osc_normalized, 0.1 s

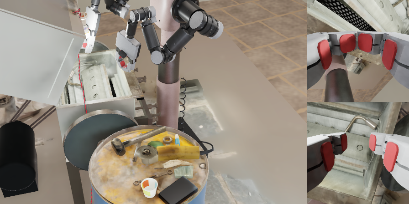R 462 -260 159, 33 9 -94, 5 -100 -8, 56. L 327 57 164, 5 -34 -94, 36 -87 34, 0. Base. Head -6 60. Camera 943 1856 1378, -32 -72 -61, -91 41 0

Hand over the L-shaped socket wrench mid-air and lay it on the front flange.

[0.012, 0.000, -0.014, 0.032, 0.012, -0.125, -0.06, 0.000, 0.000, 0.000, 0.000, 0.000, 0.000, 1.00, 0.000, 0.000, 0.000, 0.000, 0.000]
